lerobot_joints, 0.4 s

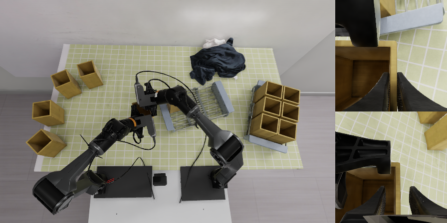R joints 39 105 -98 29 52 -81, 333 76 224, 20 64 -75, 90 18 39, 30. L joints -37 76 -57 -6 40 47, 264 61 184, 43 -38 -82, -90 -18 -40, 6. Camera 3 0 982, 35 -5 -94, -4 -100 4
{"right_j1.pos": 39.3, "right_j2.pos": 104.9, "right_j3.pos": -97.8, "right_j4.pos": 29.2, "right_j5.pos": 52.3, "right_j6.pos": -80.8, "right_grip.pos": 30, "left_j1.pos": -37.5, "left_j2.pos": 75.9, "left_j3.pos": -57.4, "left_j4.pos": -5.7, "left_j5.pos": 40.0, "left_j6.pos": 47.3, "left_grip.pos": 6}

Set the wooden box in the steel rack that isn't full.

{"right_j1.pos": 39.9, "right_j2.pos": 105.8, "right_j3.pos": -97.9, "right_j4.pos": 28.4, "right_j5.pos": 51.2, "right_j6.pos": -80.2, "right_grip.pos": 30, "left_j1.pos": -37.5, "left_j2.pos": 75.9, "left_j3.pos": -57.4, "left_j4.pos": -5.7, "left_j5.pos": 40.0, "left_j6.pos": 47.3, "left_grip.pos": 0}
